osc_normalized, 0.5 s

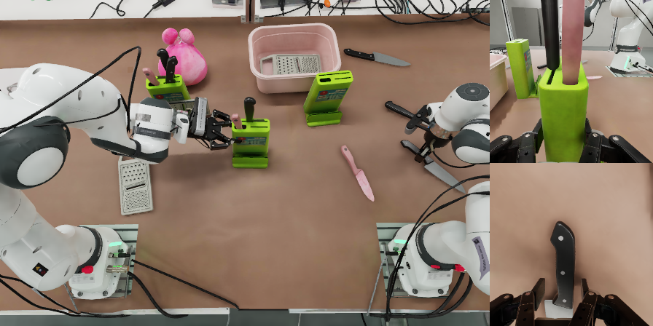R 322 -624 18, -15 -15 -98, 70 -71 -1, 50. L 362 57 134, -3 -94 -34, -100 3 0, 49. Camera -45 29 1035, 32 1 -95, -1 -100 -1

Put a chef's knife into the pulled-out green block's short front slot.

[0.001, 0.002, 0.001, 0.000, 0.000, 0.000, -0.18, 0.000, 0.000, 0.000, 0.000, 0.000, 0.000, 0.79]
